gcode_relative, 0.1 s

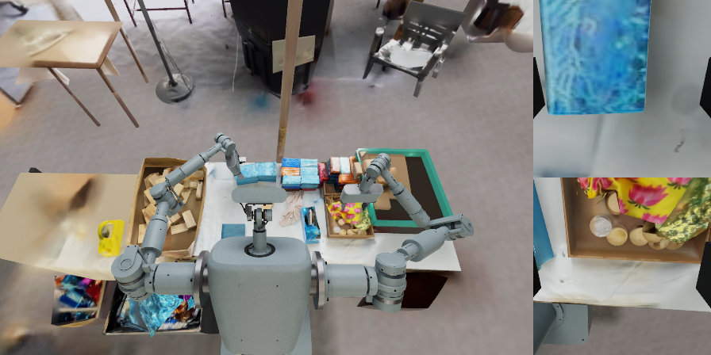R 377 -405 240, -3 0 -100, 4 -100 0, 88. L 635 140 134, 4 -20 -98, -98 -19 0, 88. Camera -155 -38 1474, 49 2 -87, 1 -100 -2

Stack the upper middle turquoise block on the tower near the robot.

T1 G91 G1 X0.0 Y0.0 Z0.0 A0.0 B0.0 C0.0 S86.8
T2 G91 G1 X2.5 Y1.1 Z-1.1 A-0.5 B0.0 C-0.1 S87.8
